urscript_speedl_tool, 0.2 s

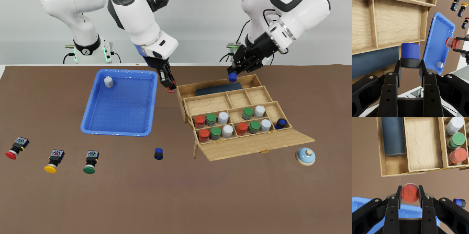R -6 697 643, 35 94 2, 12 -3 -99, 32. L 210 684 690, -69 70 -18, -67 -72 -18, 29. Camera 873, 1 81 58, 100 -1 0

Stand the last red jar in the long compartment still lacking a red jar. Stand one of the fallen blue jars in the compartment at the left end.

speedl(in_tool([0.172, 0.073, 0.034, -0.04, 0.00, 0.06]), a=5) # right
rq_move(197) # right
speedl(in_tool([0.153, 0.011, -0.073, -0.53, 0.39, -1.95]), a=5) # left
rq_move(199) # left
